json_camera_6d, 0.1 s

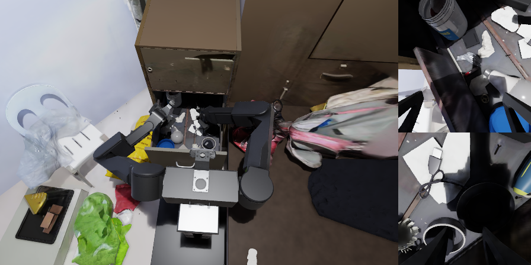R 50 -34 1355, 0 44 90, 80 -54 26, 42. L -199 -99 1256, 4 -14 99, 76 65 6, 99. Camera 1278, 1 -46 -89
{"right": {"position": [0.050, -0.034, 1.355], "rotation": [-0.601, -0.715, 0.356, 0.799, -0.541, 0.263], "gripper": 0.042}, "left": {"position": [-0.199, -0.099, 1.256], "rotation": [0.647, -0.751, -0.133, 0.761, 0.646, 0.058], "gripper": 0.099}}

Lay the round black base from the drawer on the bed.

{"right": {"position": [0.053, -0.030, 1.353], "rotation": [-0.598, -0.717, 0.359, 0.802, -0.529, 0.279], "gripper": 0.042}, "left": {"position": [-0.199, -0.100, 1.256], "rotation": [0.647, -0.751, -0.133, 0.761, 0.646, 0.058], "gripper": 0.099}}
